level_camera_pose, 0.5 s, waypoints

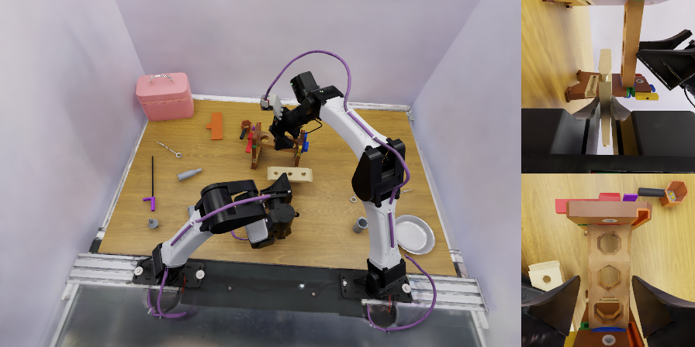R 71 701 595, -65 75 14, 20 -1 98, 70. L 85 767 479, -14 0 99, 1 -100 0, 12. Camera 843, 1 84 54, 100 -2 0
R518675399435575514520499598070 L521692370486500599501400500012

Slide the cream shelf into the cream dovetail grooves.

R517681400437577512520501598029 L521692370487500599501400500000
